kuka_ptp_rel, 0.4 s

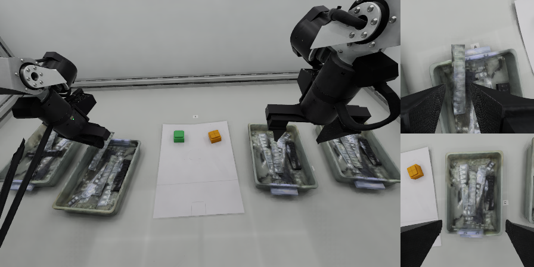R joints 15 90 70 -61 4 22, 302 -225 148, 17 -2 -99, -11 -99 0, 87. L joints -4 106 69 -40 3 13, 379 260 65, 23 -7 -97, -30 -95 0, 35. Camera 35 -21 456, 69 0 -73, -3 -100 -3

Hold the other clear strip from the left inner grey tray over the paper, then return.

R: GRIP(87.6)
L: PTP_REL {A1 -0.24, A2 1.82, A3 -0.95, A4 2.82, A5 -0.06, A6 -0.26}
L: GRIP(36.1)
